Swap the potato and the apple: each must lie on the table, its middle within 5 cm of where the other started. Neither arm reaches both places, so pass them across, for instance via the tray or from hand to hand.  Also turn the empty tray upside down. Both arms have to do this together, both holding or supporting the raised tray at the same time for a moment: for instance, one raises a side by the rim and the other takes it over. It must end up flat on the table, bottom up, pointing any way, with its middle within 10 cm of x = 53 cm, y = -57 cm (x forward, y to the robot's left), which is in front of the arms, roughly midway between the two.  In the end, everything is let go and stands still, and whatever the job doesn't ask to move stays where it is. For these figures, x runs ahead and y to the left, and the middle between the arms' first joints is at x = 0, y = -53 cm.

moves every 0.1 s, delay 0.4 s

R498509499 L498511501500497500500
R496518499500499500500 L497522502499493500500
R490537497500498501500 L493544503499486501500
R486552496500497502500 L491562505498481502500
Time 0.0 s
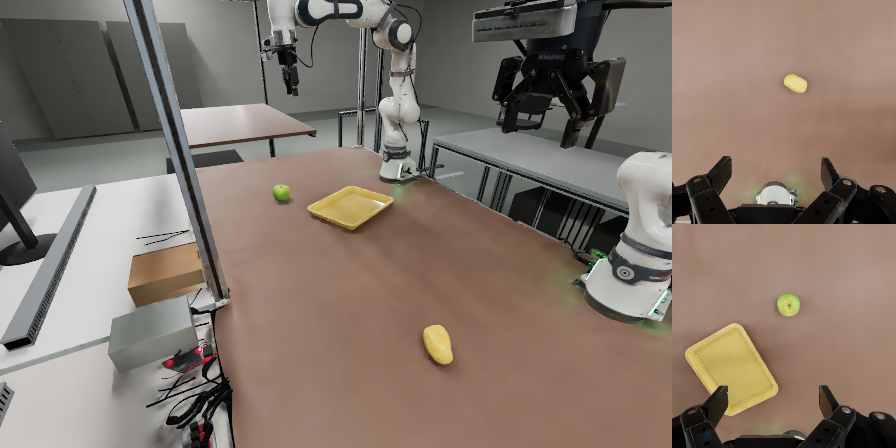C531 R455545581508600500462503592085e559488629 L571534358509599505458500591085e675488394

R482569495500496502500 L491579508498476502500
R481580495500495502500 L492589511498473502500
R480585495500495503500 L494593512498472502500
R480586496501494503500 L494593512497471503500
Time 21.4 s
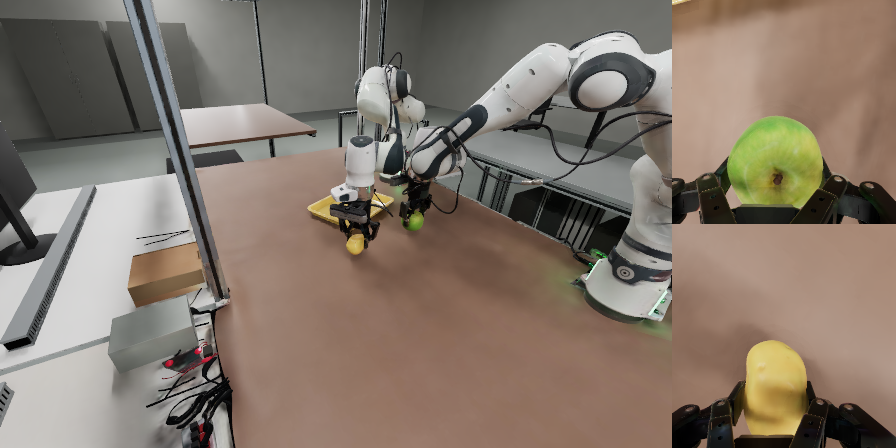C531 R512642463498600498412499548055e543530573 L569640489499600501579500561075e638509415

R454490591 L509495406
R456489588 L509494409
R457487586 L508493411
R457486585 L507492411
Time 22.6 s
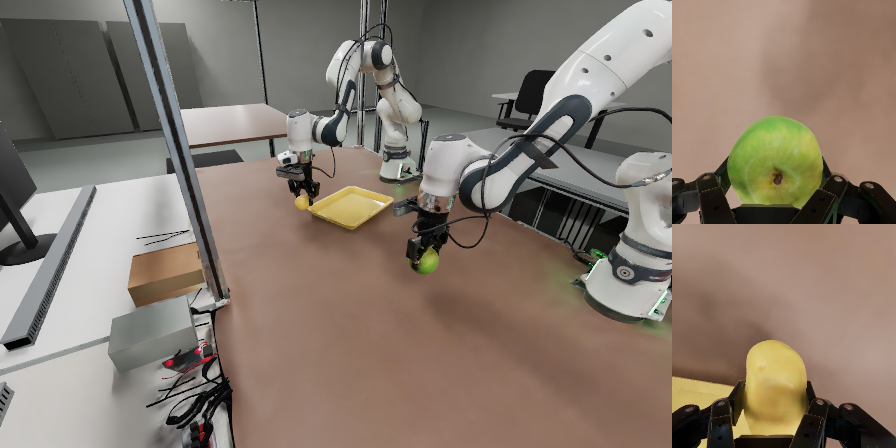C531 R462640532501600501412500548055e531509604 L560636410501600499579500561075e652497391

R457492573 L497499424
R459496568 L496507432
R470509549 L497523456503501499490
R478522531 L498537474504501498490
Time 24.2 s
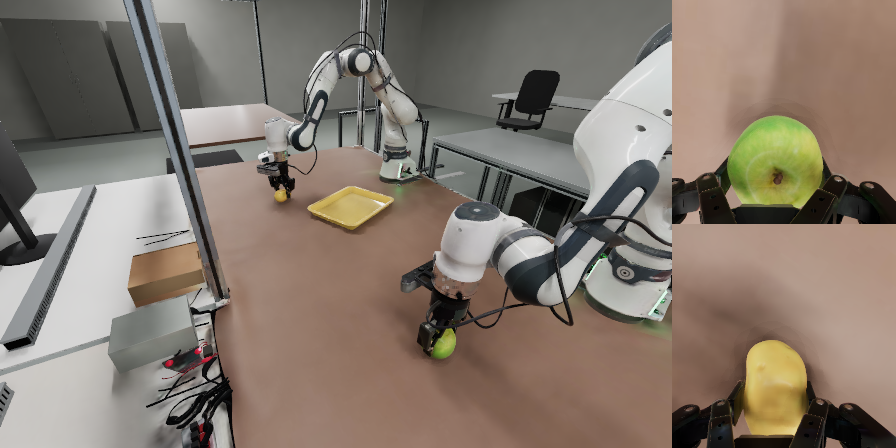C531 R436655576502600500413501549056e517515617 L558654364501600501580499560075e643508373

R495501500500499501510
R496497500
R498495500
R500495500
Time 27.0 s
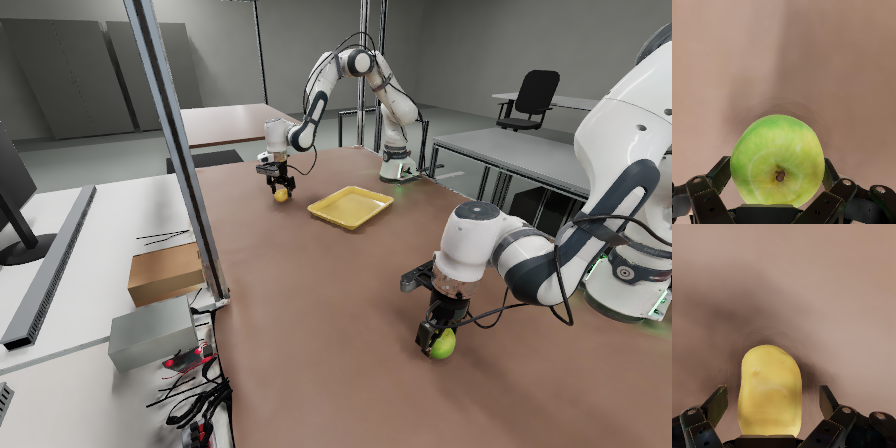C531 R434653576500600500412500548085e519513617 L557652363500600500580500560085e645506373

R563481470502504505487 L508468511500478498500
R579495464504505507500 L507479515501471498500
R585500461504505510500 L506484518502466498500
R587500461504505511500 L504483518502463498500
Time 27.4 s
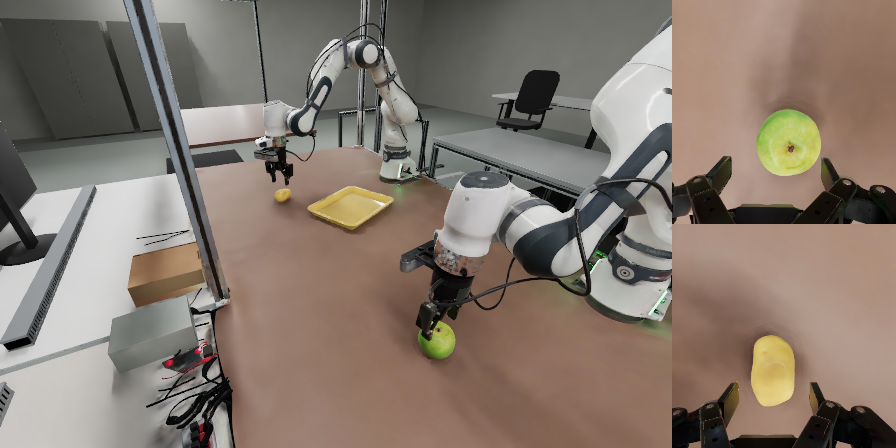C531 R436635575498600502412498547055e528505618 L555635362498600500576501565085e651500377

R585497463503506511500 L504481516501462497500
R582495464503506511500 L503479515501461497500
R579494464503506511500 L502477514501461498500
R578494462503506511500 L500476514501461498500
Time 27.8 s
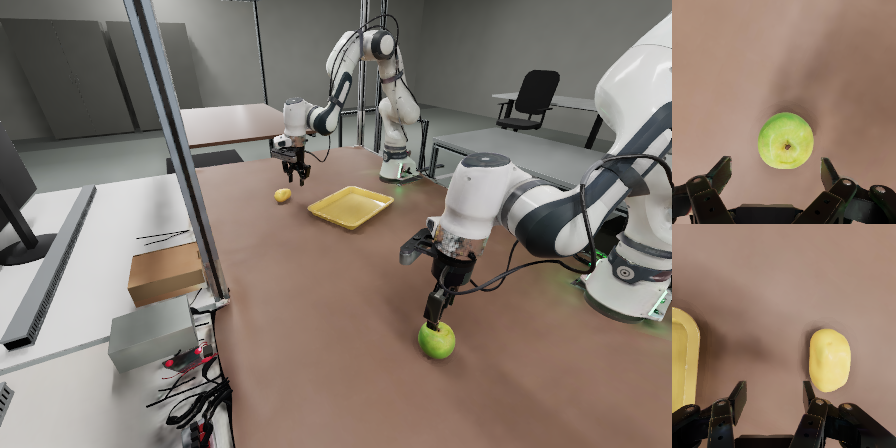C531 R461634563491599509414488550055e540498616 L555631366498600500553501585085e654498381

R579495461503506510500 L500476514501461498500
R579495461504506509500 L499476514501461498500
R579495461504506510500 L499477514501462499500
R578495460504505510500 L498477515501462499500
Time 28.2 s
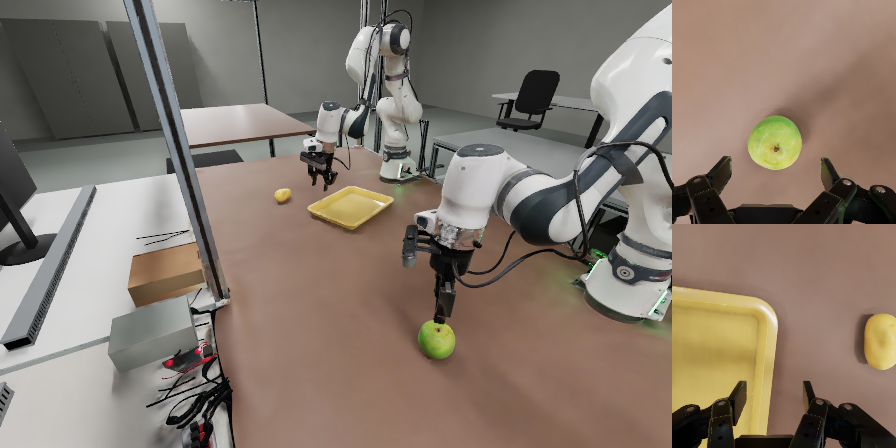C531 R487634551481597516419475553055e552493613 L555628369499600500517500599085e655497384

R578495458504505510500 L499477515501462499500
R574495456504505510500 L499478514501465498500
R572497452504506509500 L499479513501468498500
R560507456504505507500 L500482511502475498500
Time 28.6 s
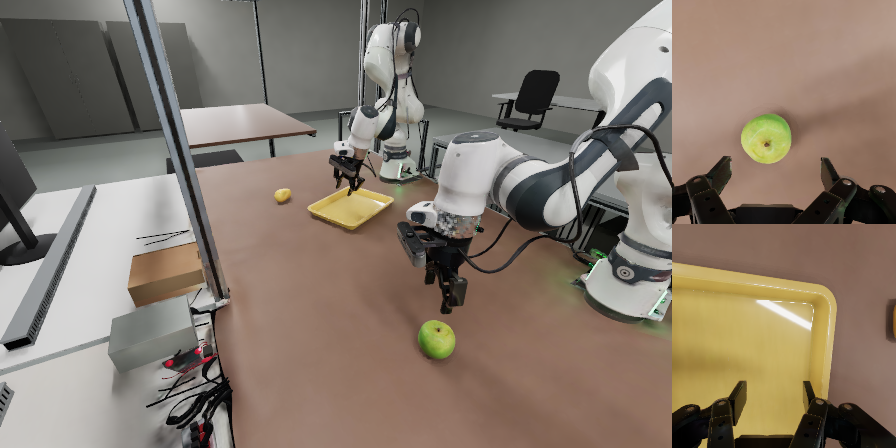C531 R513634541473593523424464554055e560492610 L554624372498600499479500598085e656495387

R549518459503505505500 L500484509502480499500
R528529470502504502500 L502487507502487499500
R512535479502504500500 L503489505501492498500
R503530484501503499500 L503490505501495498500
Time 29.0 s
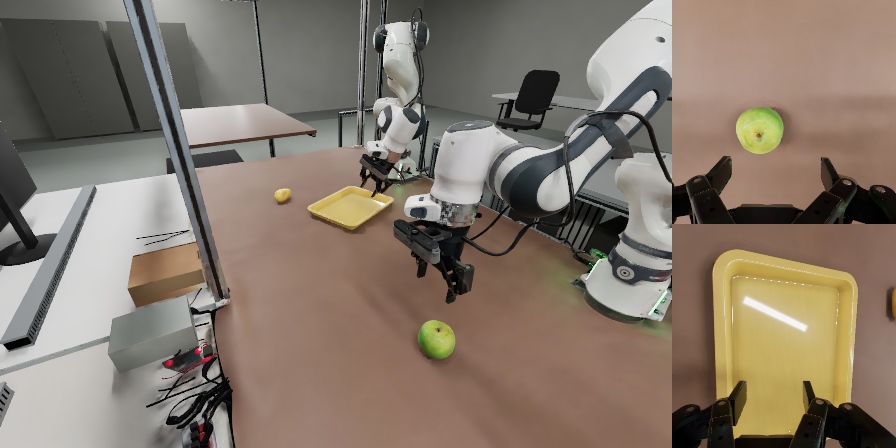C531 R536629532463588528431453555055e566493605 L553620375499600499449500586085e657494389

R500521486501503499500 L503490506501496498500
R501514485 L503490506501497498500
R502509484 L503490506501497498500
R502508485 L502491505
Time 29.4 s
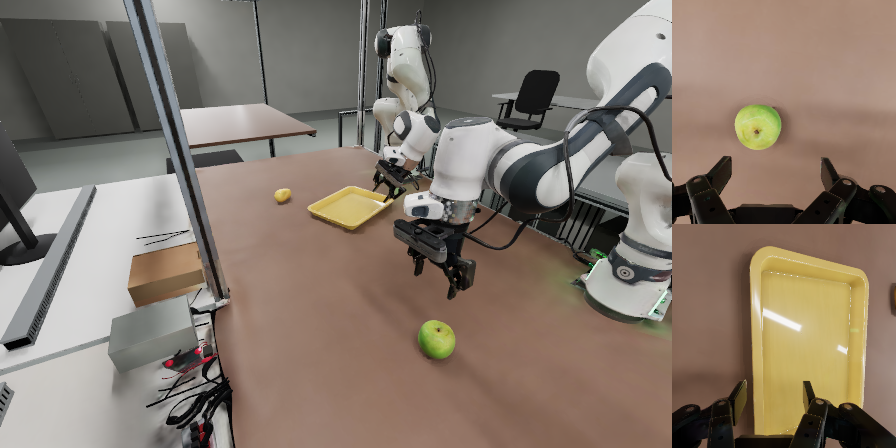C531 R542635529460586531433449555055e566496599 L552619375498600499442500581085e657494389

R502508486 L501493503
R503509488 L501497501
R503508491
R502506495 L500502499
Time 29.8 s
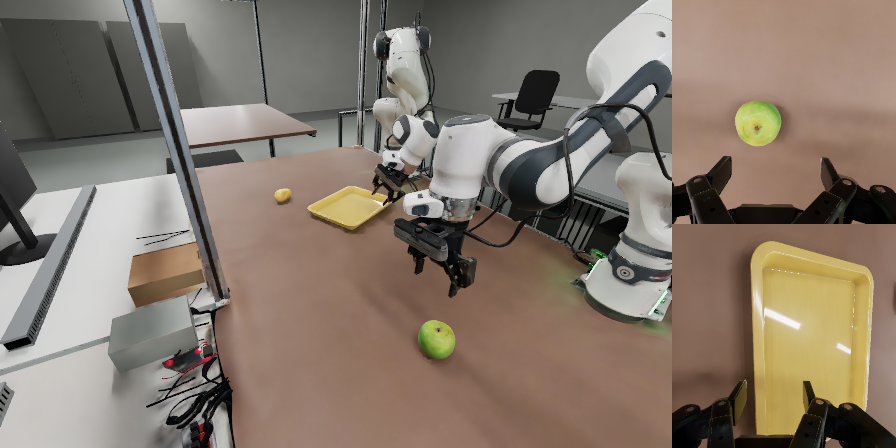C531 R542636528461586532434449555055e565498596 L553618376500600500440500580085e658494390

R502502498 L500503499
L500503500
R500497501 L500502500
R499496502 L500502500
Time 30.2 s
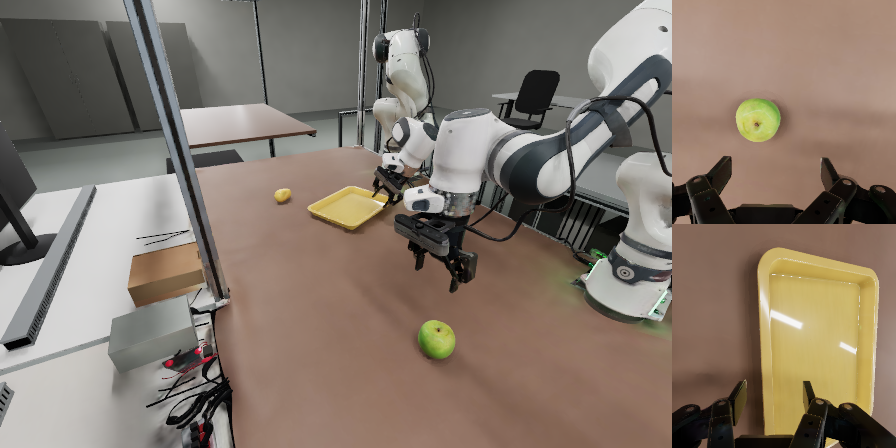C531 R542638525462587532434450556055e564500593 L553616376500600500439500580085e658493391

R499497502 L500502500
R499497503 L500502500
R499497502 L500502500
R500497502 L500502500
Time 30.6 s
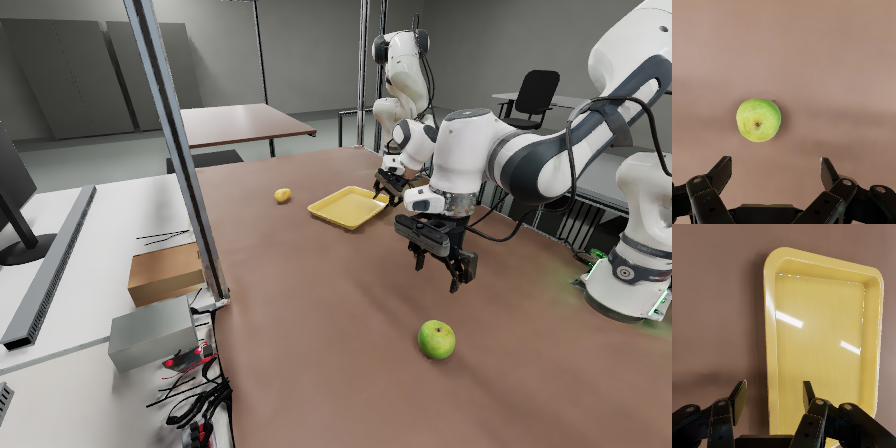C531 R543639524462587532434450556055e563501592 L553616376500600500439500579085e658493390

R500497502 L500502500
R500497502 L500502500
R500497502
R500497503
R500498503
R500499503
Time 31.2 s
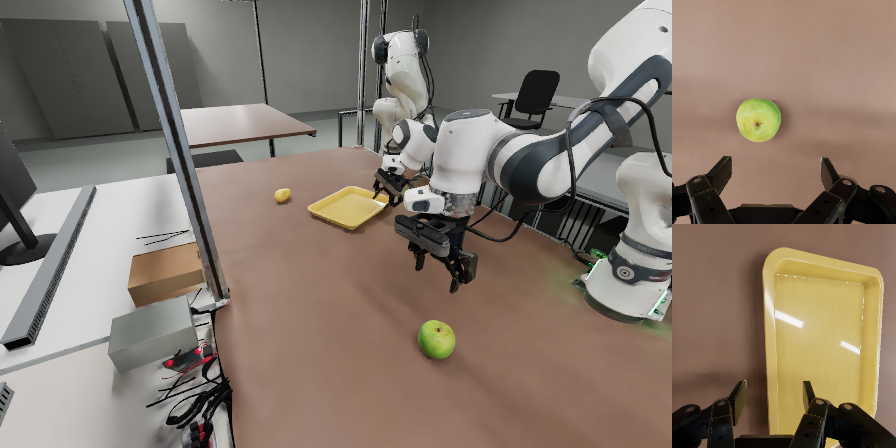C531 R542639524462587532434450556055e563500592 L553617376500600500439500579085e658494390

R500500503
R500500503
hold
R498509504
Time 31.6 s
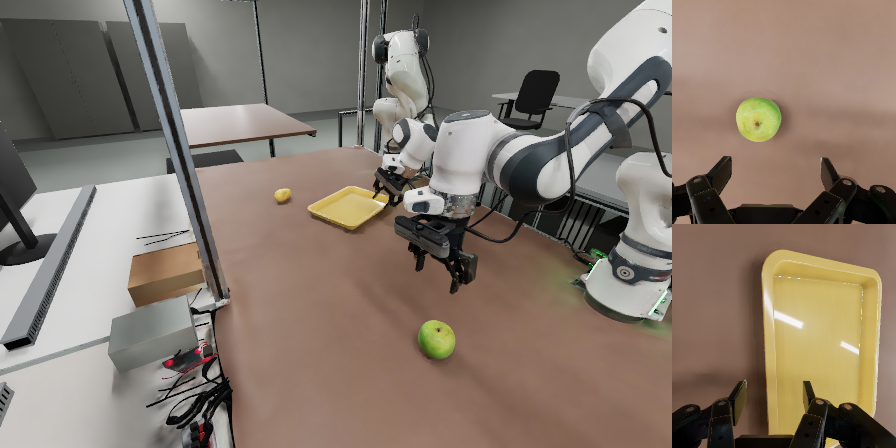C531 R542638524462587532434450556055e563500593 L553617376501600500439500579085e658494390

R495518508
R490529511
R487538511
R486542510
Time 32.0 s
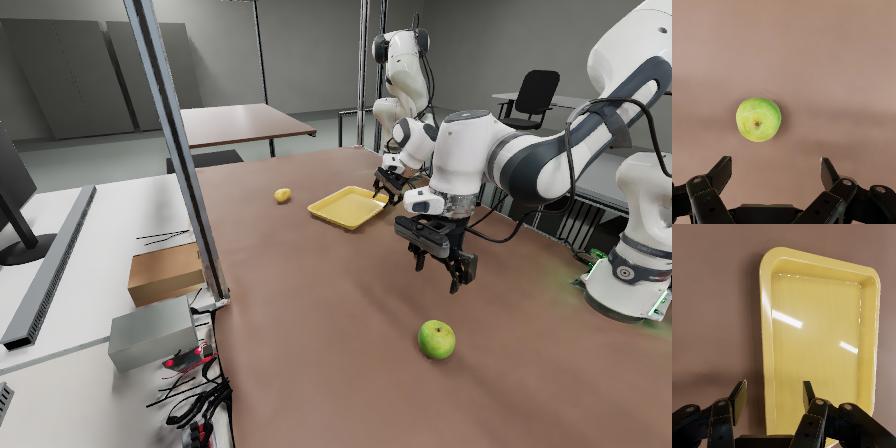C531 R542638525462586533434450556055e563500593 L553617376501600500439500579085e658494390

R487545507
R489541503
R492536500
R493530499
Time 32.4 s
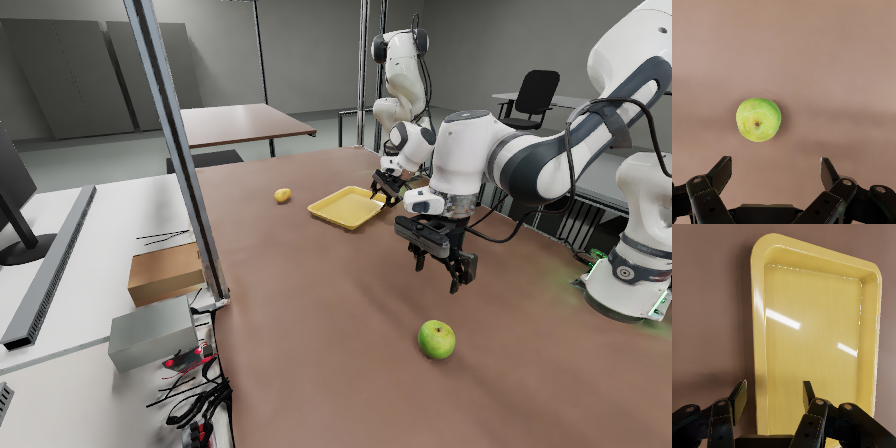C531 R539644530460586532434449555055e562500593 L553617376501600500439500579085e658494390

R492529500
R492529500
R492529500
R492528500500502498460
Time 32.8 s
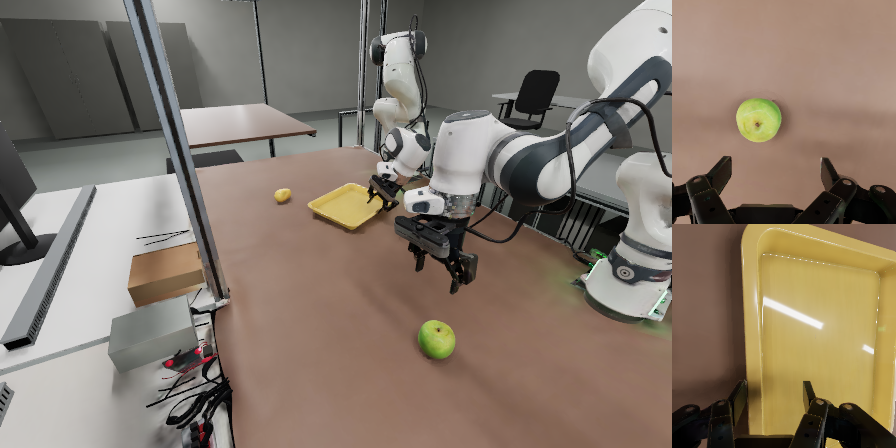C531 R538648532461586532433449555055e561502592 L553617376500600500439500580085e658494390

R492528500500502498460
R491528501500502499460
R489528504501503499463e489515483
R489529504501503499477
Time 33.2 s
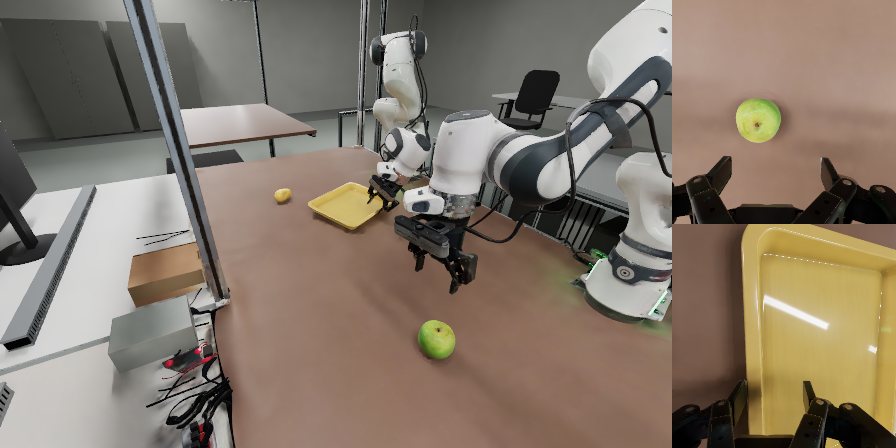C531 R538648531461586531433450555053e561502592 L553617376500600500440500580085e658494390

R492527503501503498490
R493524501501503498500
R494523501501503498500e491513485
R494523501501503498500
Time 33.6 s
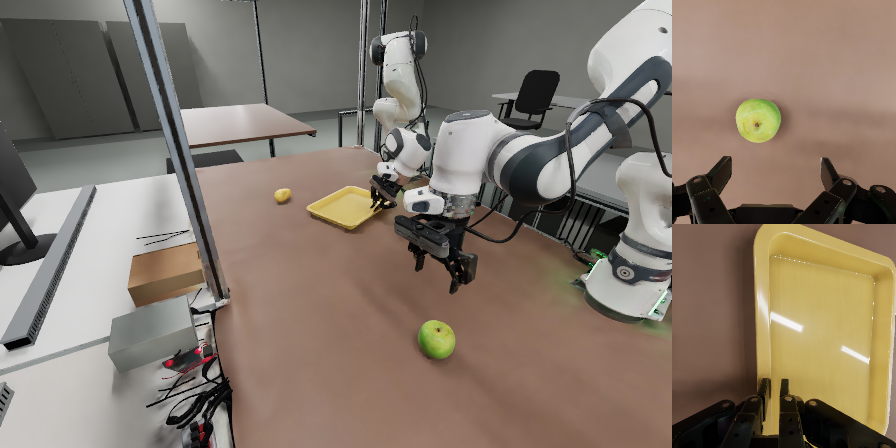C531 R538649531460587531433450555000e561502591 L553617376500600500440500580085e658494390

R494523501501503498500
R494523501501503498500
R494523501501503498500
R494523501501503498500
R492515502501503498500 L499499503502500501500
R490506504501503498500 L498497505503500503500
R485488508501503498500 L497493509506500505500
R481471511501502498500 L498491512508500506500
R478450516 L499486515510500508500
R481433519 L500481518512500510500
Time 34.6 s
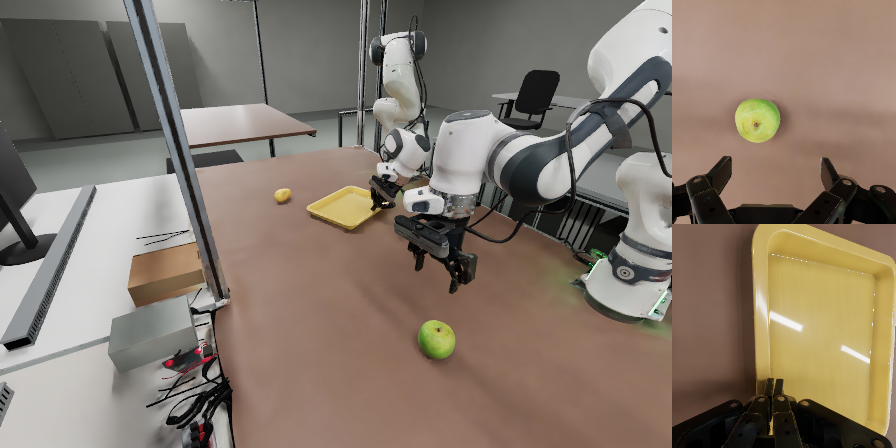C531 R537649531460587531434450555000e561501593 L552617377498600503440497580085e658494390

R483422521500501497500 L500477521514500512500
R484419522499501496500 L501475523515500513500
R487417512493502488500 L501475524515500514500
R489416501487503481500 L501476525515500514500
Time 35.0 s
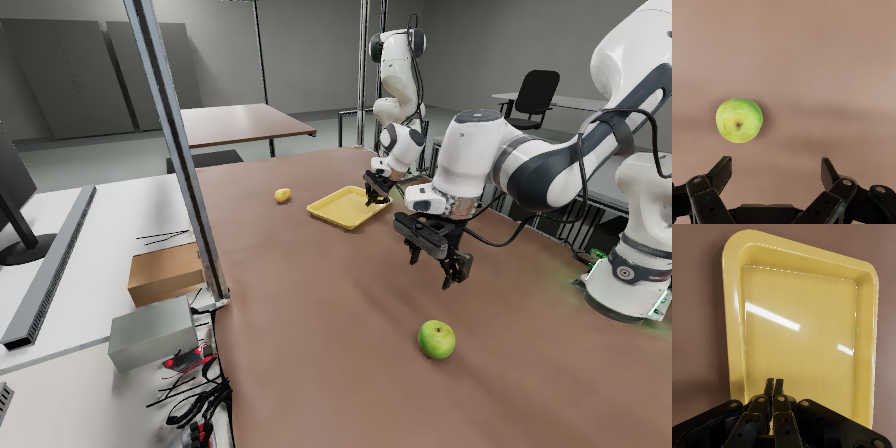C531 R530639534460586532434449556000e562497599 L549615382491599514440484579085e660493390

R488415489481504476500 L501477526515500514500
R486413481477504473500 L500478527516500513500
R487425476477504474500 L499479527516500513500
R489436472478503474500 L499480527516500513500
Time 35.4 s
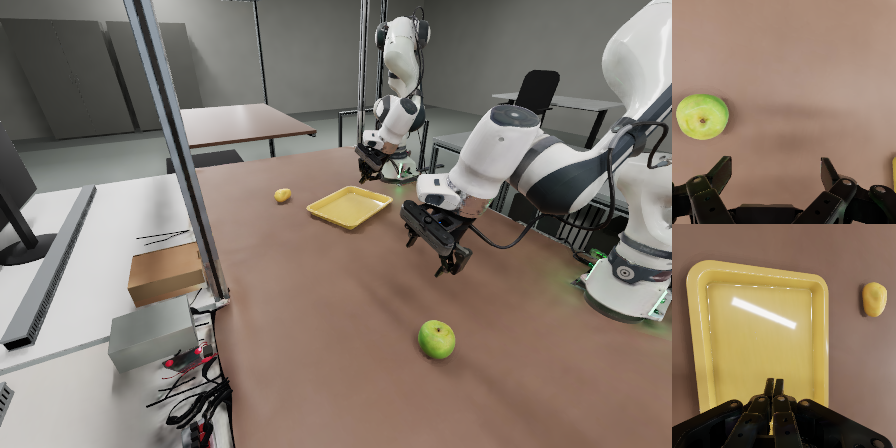C531 R524615537467590528432456559000e570489617 L547608389477592532444461573085e664491392

R490460468478503474500 L499480528517501513500
R490478465477502474500 L499479529517501513500
R487490463475502473500 L499479530518502513500
R483496460473503473500 L499478531518502513500
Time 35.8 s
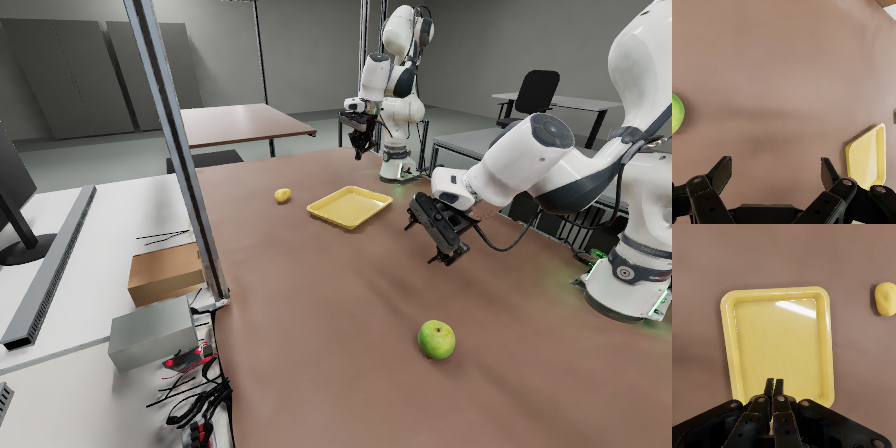C531 R520590535490599508429488570000e576486631 L545603397464580548451440564085e667490393

R478495457471503473500 L499479531519502514500
R475494455471504473500 L498479531519502514500
R472489454471504474500 L497481530519502514500
R471485453471503474500 L495483530520502514500
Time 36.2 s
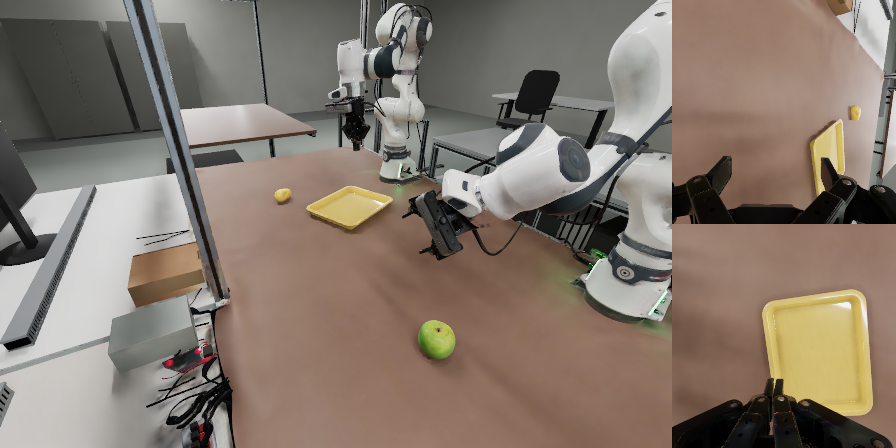C531 R519584529516597484433523571000e575486634 L543599404453564561461423551085e667490393

R471481453470503474500 L494485530520502514500
R469479454469503475500 L492488530520502514500
R467480455469503476500 L491489529520502514500
R466481455469502476500 L491489529521502515500
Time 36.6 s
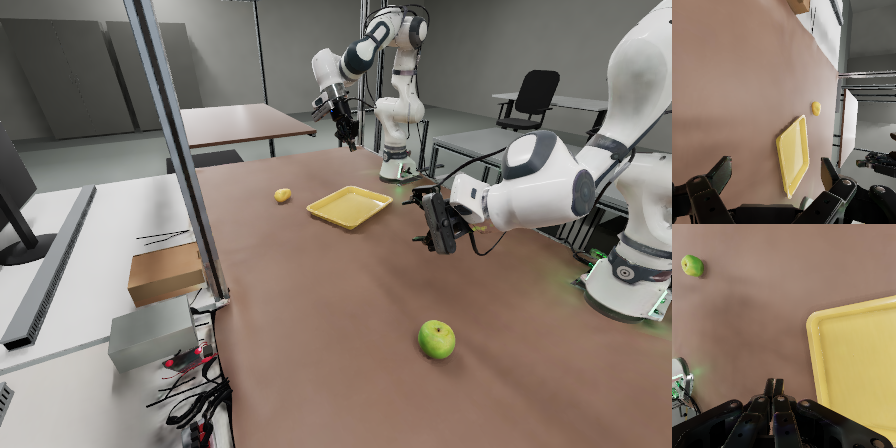C531 R515582521539581456448559562000e569486631 L542594413445544571474410535085e666490392

R464482456468502477500 L491490529521502515500
R463483456468503477500 L491491528521502515500
R461487457468503478500 L491491528521502515500
R461490458468503478500 L490491527521501515500
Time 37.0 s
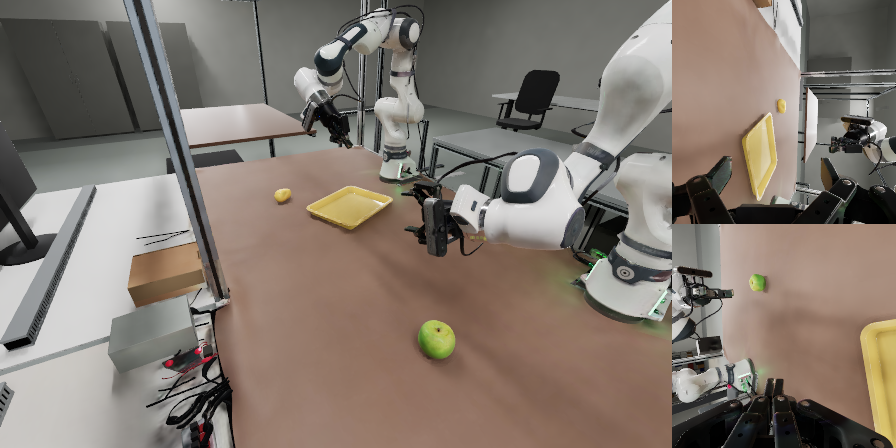C531 R511575513555552434469586542000e559489624 L540591421441522578487402518085e662492389

R461494460468503479500 L489491524519501514500
R462497461468503480500 L488492522518501513500
R465499464472503483500 L488492518516501511500
R467501468475503486500 L489492515514501510500
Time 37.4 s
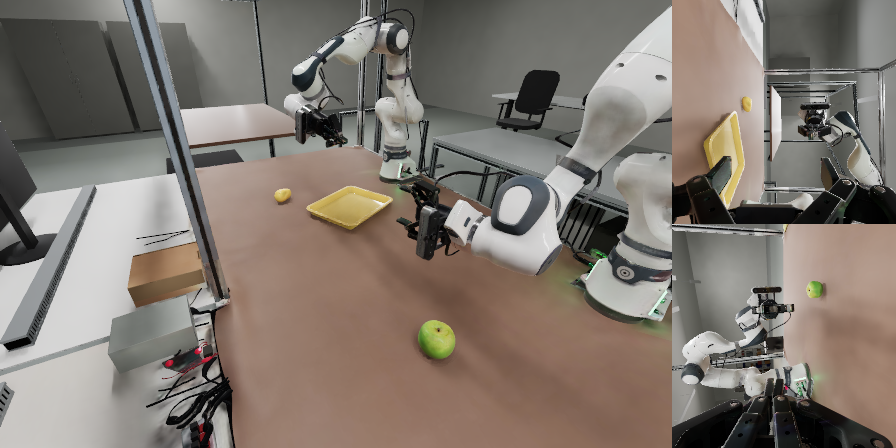C531 R506569505562515423494599514000e547495614 L538589429440497580502400498085e654497384

R471501473481503490500 L491493512511501508500
R474500478484503493500 L492493509509501506500
R477500483489503496500 L494493507507502504500
R480500487492503499500 L496492505505502503500
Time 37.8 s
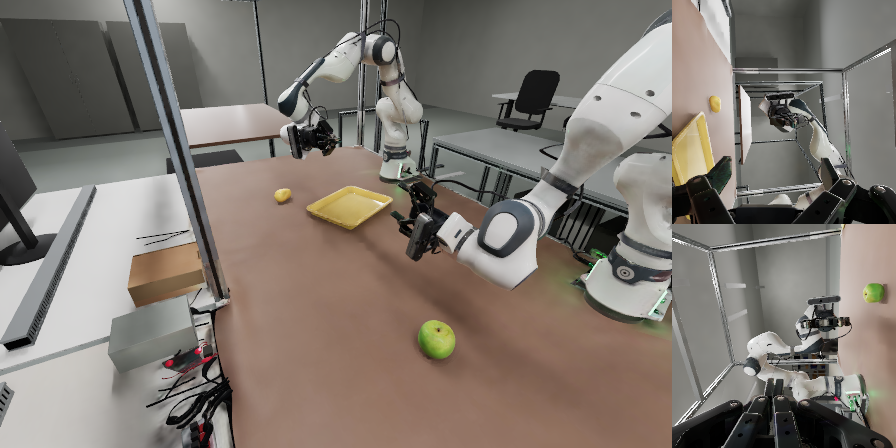C531 R501567498560481422515598488000e535504606 L537589435441479578513402484085e646503379

R481501489494504500500 L497492504504501503500
R482501490495504501500 L498493504503501502500
R483502490495504500500 L498494504503501502500
R484502490495504500500 L499494504503502502500
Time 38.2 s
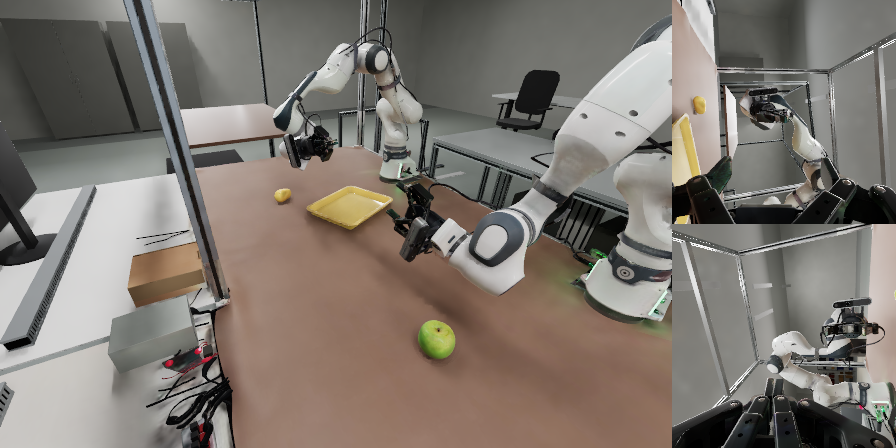C531 R498567495559470425521595479000e529511602 L535588436442473577516404479085e643506377

R486504492496503500500 L498496503503501501500
R491506494497501500500 L498498502
R495504496
R498502498
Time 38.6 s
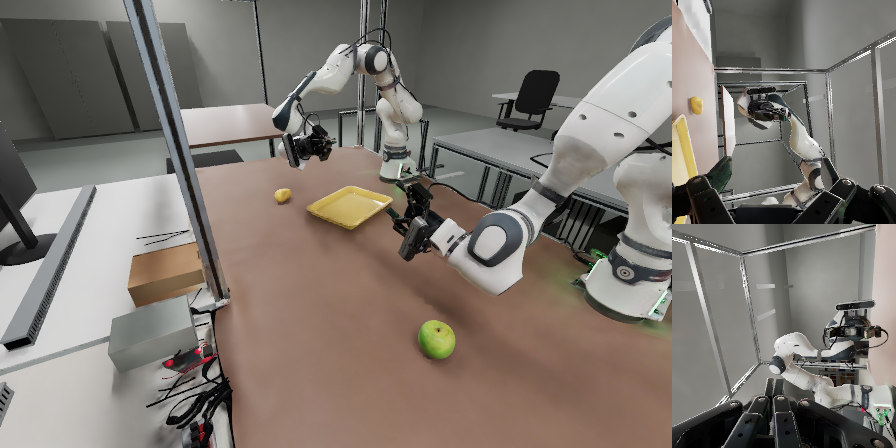C531 R496566494557469424521595477000e528512602 L535587437443471577518404478085e642507377

hold
R501497501
R501497501
R501497502
